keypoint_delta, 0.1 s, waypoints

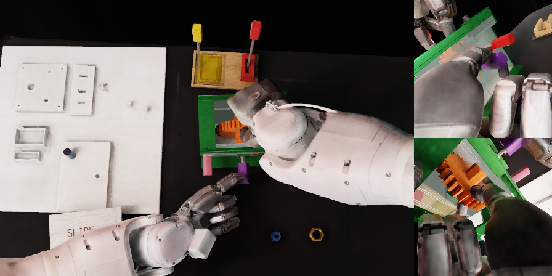R 69 836 231, 1 100 -2, 16 -2 -99, 14, tips -40 -86 194, -37 -105 194, -20 -78 101, 0 -78 92, 18 -85 81. L 74 877 132, 84 -27 47, 31 95 0, 17, tips -45 85 193, -43 110 193, -20 76 99, 0 77 93, 18 84 83. Camera 965, 0 97 24, 100 0 0

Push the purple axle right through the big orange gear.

R500500500502501485498501513t500500500i500500500 L499500500495484501506517501t500500500i500500500
